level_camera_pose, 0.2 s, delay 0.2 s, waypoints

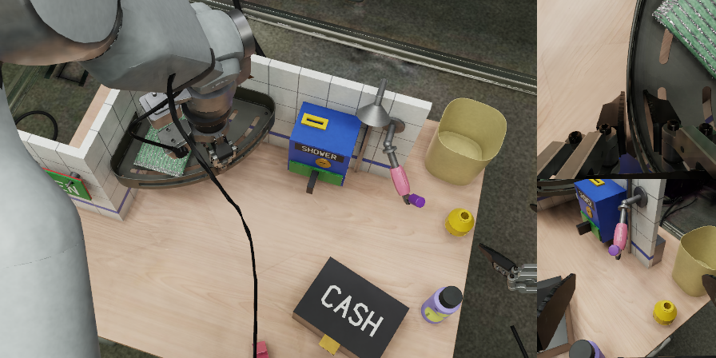R 329 742 280, -51 50 70, 81 0 59, 100. L -81 838 421, 2 100 -2, -48 2 88, 15. Camera 994, 0 90 43, 100 0 0
R582685320449550570581500559100 L480709355502600498452502588015

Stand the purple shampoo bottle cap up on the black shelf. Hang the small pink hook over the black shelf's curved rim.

R581700310448550570580500560068 L480700352502600498451502587044
